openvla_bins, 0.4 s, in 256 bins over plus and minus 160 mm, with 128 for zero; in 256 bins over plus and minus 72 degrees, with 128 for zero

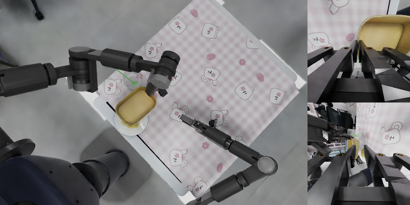R 127 68 986, -72 -41 56, 42 40 82, 21. L -11 -39 1044, -18 27 94, -74 59 -32, 3. Camera 1153, 0 -15 -99

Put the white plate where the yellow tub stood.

128 128 128 128 128 128 76 137 129 132 130 126 111 1
